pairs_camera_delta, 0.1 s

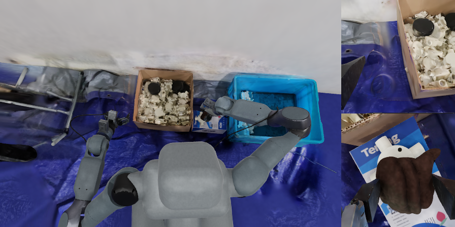R 233 16 1412, -17 19 97, 48 -84 25, 60. L -292 -13 1254, 19 -55 81, 98 19 -10, 101. Camera 1552, -1 -30 -96

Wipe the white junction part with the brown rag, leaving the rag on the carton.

R: position x=-18 y=+7 z=+13 rotation rx=+0.1 ry=+0.1 rz=-0.7 grip=-40
